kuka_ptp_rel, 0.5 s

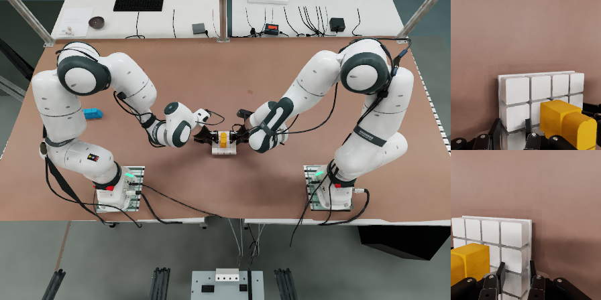R joints 19 29 47 -150 28 195 30, 197 -54 40, -1 44 -90, -2 -90 -44, 34. L joints -16 31 -51 -148 -38 194 -20, 198 54 39, -1 -44 -90, 0 -90 44, 34. Camera -300 -8 1109, 39 0 -92, -1 -100 -1

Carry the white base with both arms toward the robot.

R: PTP_REL {A1 1.11, A2 3.23, A3 -1.46, A4 0.94, A5 -0.10, A6 2.19, A7 -1.38}
R: GRIP(0.0)
L: PTP_REL {A1 -0.68, A2 3.60, A3 1.12, A4 0.91, A5 0.61, A6 2.47, A7 1.28}
L: GRIP(0.5)
